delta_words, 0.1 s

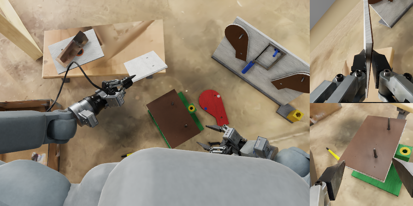R 170 969 81, -73 59 34, 52 15 84, 68. L -72 924 277, 72 30 62, 33 64 -70, 8. Camera 1190, 0 98 20, 100 0 0

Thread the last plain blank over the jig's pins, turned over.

R left 17 up 18 near 8 tipaway 15 ccw 3 tipright 9 open 22 L right 2 up 39 near 5 tipnear 13 tipright 7 close 8
